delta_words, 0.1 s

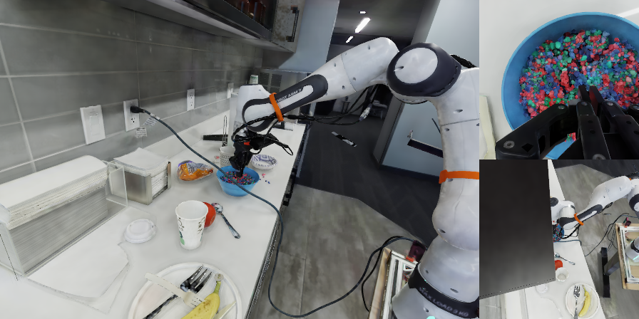R 47 424 827, 0 100 0, -60 0 -80, 8. Camera 500, 4 40 91, 99 -11 0

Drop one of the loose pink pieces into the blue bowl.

R left 3 down 1 away 2 tipaway 0 close 8
